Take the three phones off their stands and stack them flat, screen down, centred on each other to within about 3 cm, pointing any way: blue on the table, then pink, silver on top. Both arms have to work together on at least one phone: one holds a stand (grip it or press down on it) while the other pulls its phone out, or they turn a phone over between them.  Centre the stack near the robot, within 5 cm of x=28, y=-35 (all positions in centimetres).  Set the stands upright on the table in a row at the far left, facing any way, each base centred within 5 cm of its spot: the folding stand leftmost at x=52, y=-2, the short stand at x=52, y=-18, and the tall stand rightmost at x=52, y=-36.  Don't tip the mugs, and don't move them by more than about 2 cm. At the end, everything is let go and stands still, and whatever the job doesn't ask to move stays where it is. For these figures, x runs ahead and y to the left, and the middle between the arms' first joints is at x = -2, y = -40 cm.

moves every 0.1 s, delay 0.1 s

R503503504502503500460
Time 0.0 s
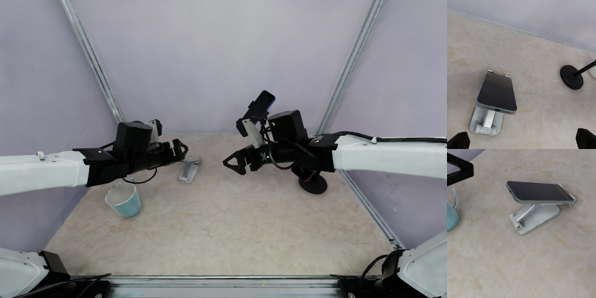C540 R508594345423550540558529576093 L459599362532552579590458491092

R506505509503506500460
R512510517507512500474
R515508525511517500500
R519508533514521501500
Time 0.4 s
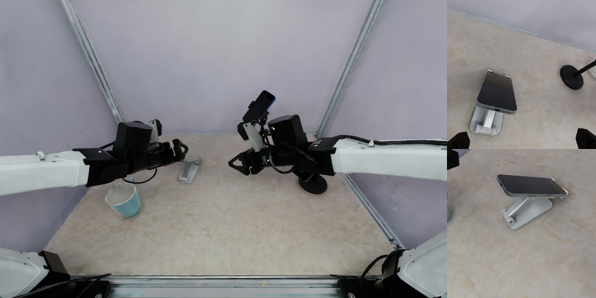C540 R511599347428552545564526572053 L459599362532552579590458491092

R521505539517524502500
R522505542518526503500
R524506544518528503500
R525505544519529503500
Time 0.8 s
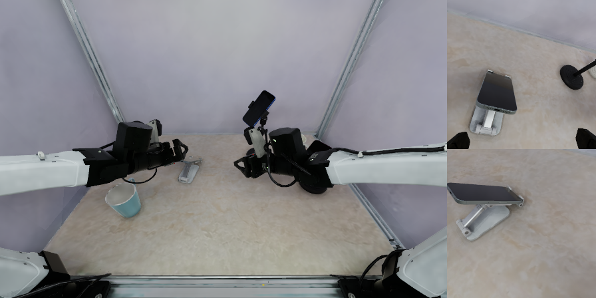C540 R517606355441547565578515561053 L459599362532552579590458491092

R526502544520529503500
R528500544521529504500
R528500543521529504500
R530499542521529503500
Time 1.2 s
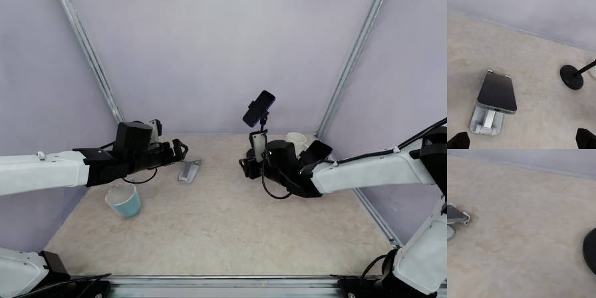C540 R523614366460538583591506541053 L459599362532552579590458491092

R531498541522529503500
R532497540522529502500
R532495539522529502500
R531492539522529503500
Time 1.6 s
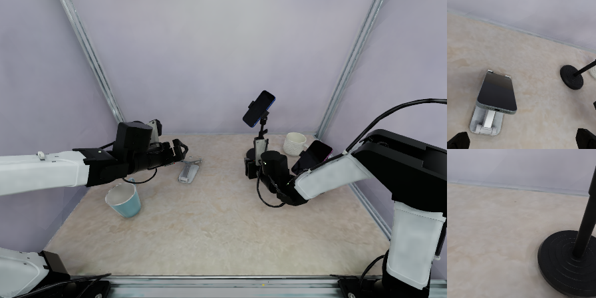C540 R530621375480528594598499522053 L459599362532552579590458491092

R526484537523527504500
R521478530520522505500
R518478525517518504500
R515479521514514504500
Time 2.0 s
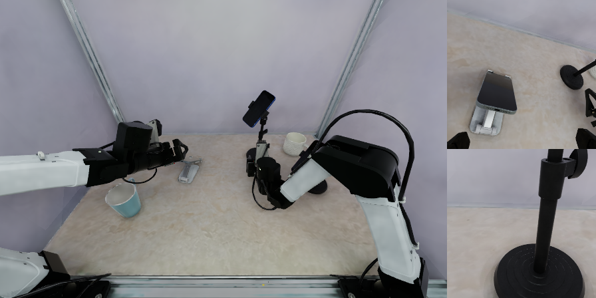C540 R537626384501514599600495500053 L459599362532552579590458491092

R513482520512512503500
R511487517510510503500
R508488515508507502500
R505488514506505502500
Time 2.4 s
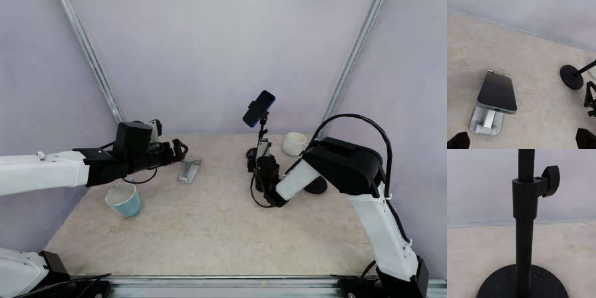C540 R540625389510506599599497490053 L459599362532552579590458491092

R503487514505504502500
R503487514505503502500
R503490514504503502500
R502492511503503501500
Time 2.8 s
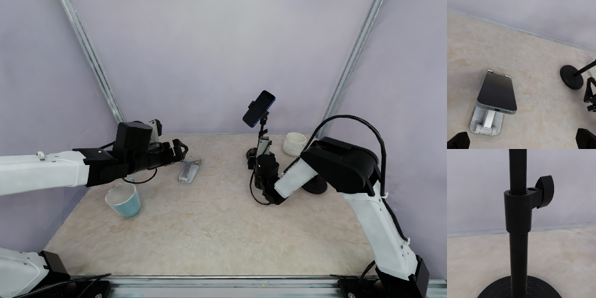C540 R541623392513504599599498487053 L459599362532552579590458491092

R501493508503502501500
R499492506503501501500
R499493505
R499493505
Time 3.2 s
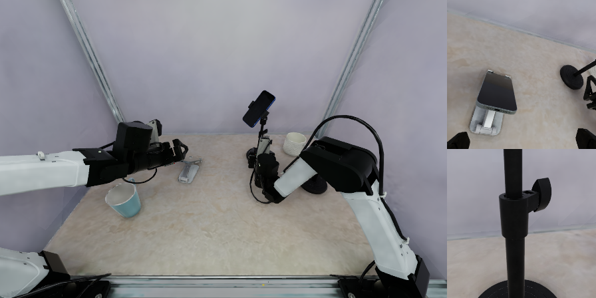C540 R542623393514503599599498486053 L459599362532552579590458491092

R499493505
R500493505
R501495503
R501496501
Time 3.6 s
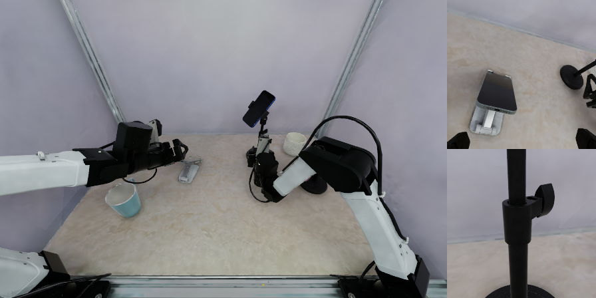C540 R541622394514502599599499486053 L459599362532552579590458491092

hold
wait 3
R500500505
R501500510
R502500517
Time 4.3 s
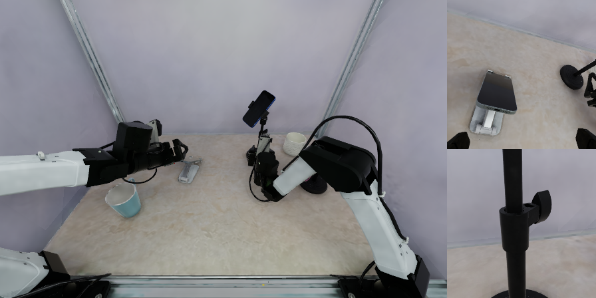C540 R542621395515500599599500485053 L459599362532552579590458491092

R504502521
R502505517
R500507515497497498500
R497508512497496497500
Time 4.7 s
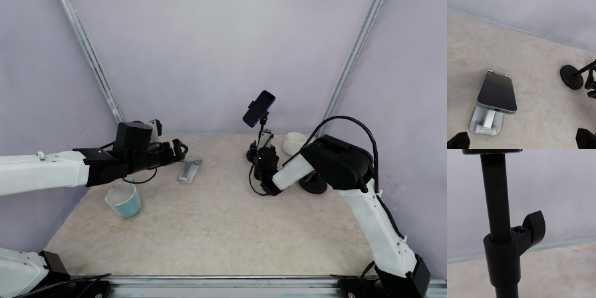C540 R544619400518498598598502482053 L459599362532552579590458491092

R496508512497496498500
R497507512497496498500
R497507509497497498500
R497506508497497498500
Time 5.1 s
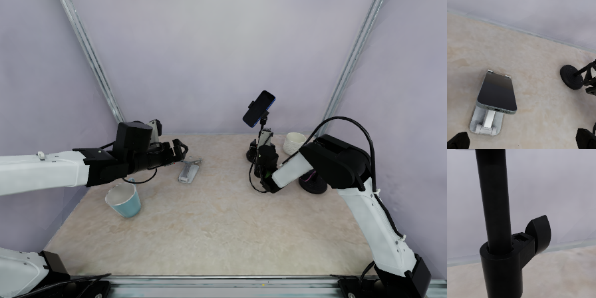C540 R545619404517499599599502483052 L459599362532552579590458491092

R497507508497497498500
R497507509497497498500
R497507509497497498500
R497507506497497498500
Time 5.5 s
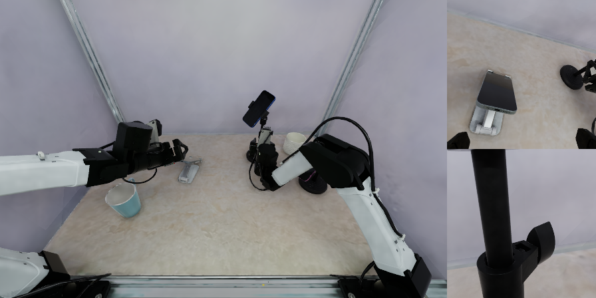C540 R545619406517498599599501483052 L459599362532552579590458491092

R496507503497497498500
R496507501497497498500
R496506501497497498500
R496506501497497498500
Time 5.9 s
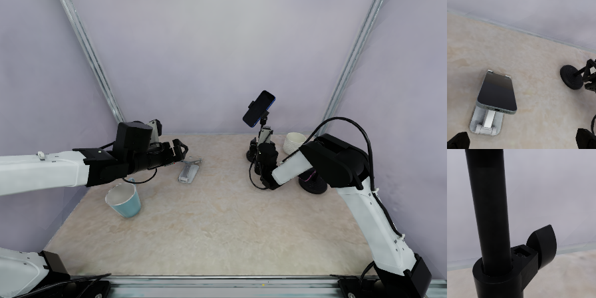C540 R545620407516499599599501484052 L459599362532552579590458491092

R497506501498497499500
R498504501
R499502500
hold
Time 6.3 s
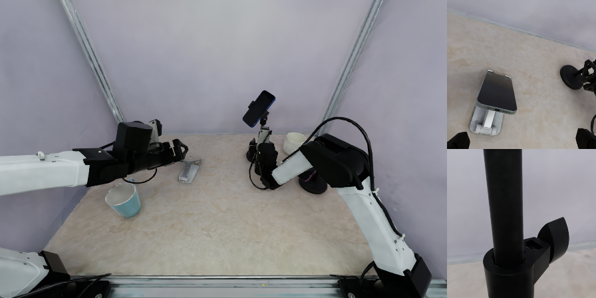C540 R544621407514500599599500486052 L459599362532552579590458491092

hold
hold
R501501499500501500460 L502497502501501501500
R501501499500501500460 L505493505502503502500
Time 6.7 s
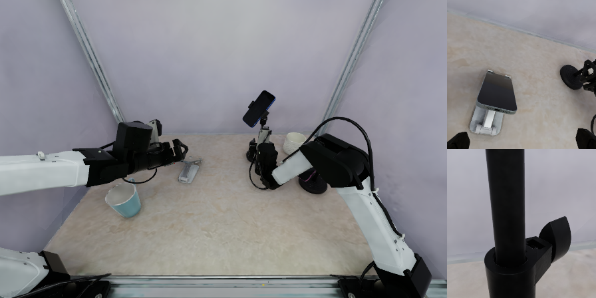C540 R544621407513501599599499487045 L459599362532552579590458491092

R501501499500501500463 L508489508503504504500
R501500500500501500485 L511484510505506505500
R501500500500501500485 L513477513506506505500
R501500500500501500485 L514473513507507505500
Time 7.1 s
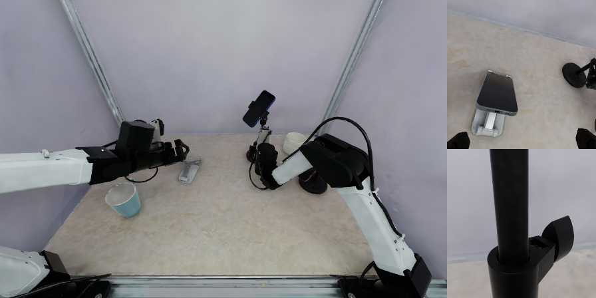C540 R543621407513501599599499487016 L460599363531553579592462489092

R500487501504501503490 L514473513507507505500
R500473502508501506490 L514475512507508505500
R500458502511501508490 L513478511506508505500
R499443502514501509490 L512480510506507505500
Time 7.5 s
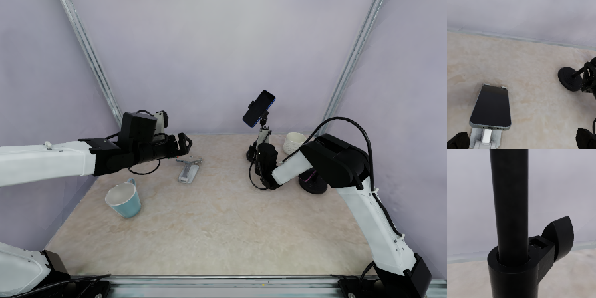C540 R543621407513501599599499487016 L464594367533550580593467482092

R499429503516500511490 L512480509505507504500
R499415503518500512490 L511481509505506504500
R499416502518500512490 L509483506504505502500
R499416502518500512490 L507486505504504501500
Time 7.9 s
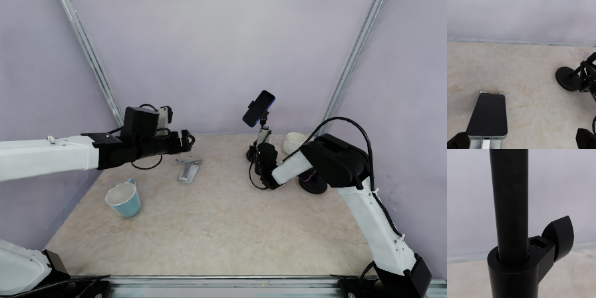C540 R543621407513501599599499487016 L466591369534549580593471478092

R499417501519500513490 L505489503503503500500
R500417501519500513490 L505489503502503500500
R500417501519500513490 L505489503502502500500
R500417501519500513490 L505489503502502499500
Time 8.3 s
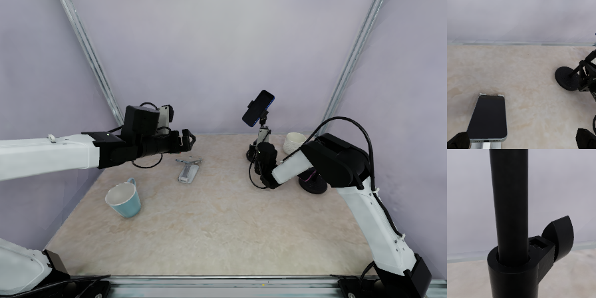C540 R543621408513502599599499487016 L466591369535549580593473476092

R500418501519500513490 L504490503502502499500
R500421500519500513490 L503493502
R501417498519500513490 L503494503502502501500
R502420496518500512490 L504493505502502502500
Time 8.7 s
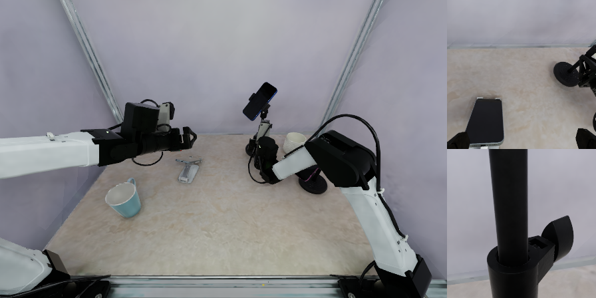C540 R542607409513494599599505487016 L468588370537548580592473473092

R502438496514500509490 L503494505502502502500
R490454495509498506490 L505492506503503503500
R479468495505496503490 L506491507503504504500
R465483495502493501490 L506490508503504505500
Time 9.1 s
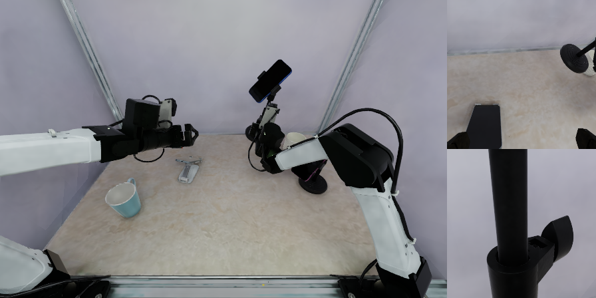C540 R543590409516483597598515487016 L470585371538546580592475470092

R452492494500490499490 L506490507503504504500
R442498493500488498490 L505492506503504504500
R438504493499487497490 L504494505502503504500
R439512496498487496490 L504494506502503505500
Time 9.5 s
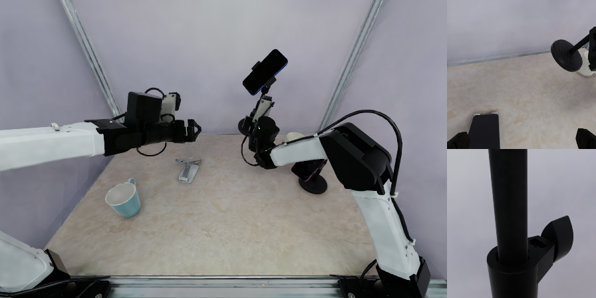C540 R531579407510479597598520494016 L473581374540544580591480465092

R440523499497487495490 L504494506502503504500
R451536503495489493490 L502496504502503503500
R448544504494488491490 L502496504501503503500
R444545503493487490490 L503495505501503504500
